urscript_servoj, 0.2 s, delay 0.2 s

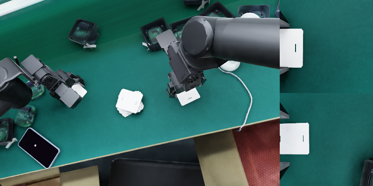R joints 93 -140 -64 -96 -131 46 -42, 369 -168 35, 0 0 -100, 46 -89 0, 77. L joints -28 53 -53 -103 -39 4 -78, 368 243 5, 0 0 -100, -79 61 0, 69. Camera 156 -200 730, 27 25 -93, 7 -97 -24
servoj([1.6257, -2.4442, -1.1095, -1.6712, -2.2933, 0.8066, -0.7352]) # right
rq_move(71) # right
servoj([-0.4808, 0.9163, -0.9292, -1.8015, -0.6839, 0.0736, -1.3645]) # left
rq_move(91) # left

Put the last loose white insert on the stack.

rq_move(70) # right
servoj([-0.4772, 0.9188, -0.9275, -1.7978, -0.6803, 0.0664, -1.3618]) # left
rq_move(117) # left
